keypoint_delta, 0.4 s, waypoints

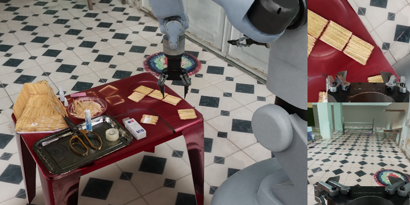R 358 669 1543, -60 29 75, 78 -2 63, 103. L 75 749 1185, 3 100 0, 100 -3 -8, 75. Camera 793, 0 55 84, 100 0 0

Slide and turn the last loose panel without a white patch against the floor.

L549512446497503522489497481
